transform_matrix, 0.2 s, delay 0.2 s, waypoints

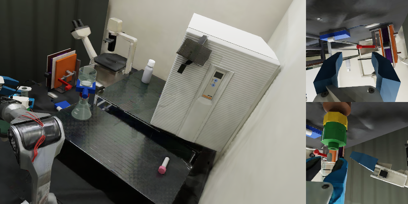R 288 125 177, 66 54 -52, -63 78 1, 24. L 368 266 134, 85 -34 -40, 43 89 14, 60. Camera -253 -536 786, 83 21 -51, 40 -87 29
right matrix: -0.409 -0.627 0.663 0.288 -0.320 0.779 0.539 0.125 -0.854 0.009 -0.519 0.177; gripper: 0.024
left matrix: -0.309 0.428 0.849 0.368 0.292 0.893 -0.343 0.266 -0.905 0.142 -0.401 0.134; gripper: 0.060

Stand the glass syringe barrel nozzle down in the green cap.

right matrix: -0.382 -0.640 0.666 0.288 -0.318 0.768 0.556 0.129 -0.868 0.000 -0.497 0.175; gripper: 0.000
left matrix: -0.307 0.436 0.846 0.368 0.302 0.888 -0.348 0.266 -0.903 0.149 -0.404 0.135; gripper: 0.061
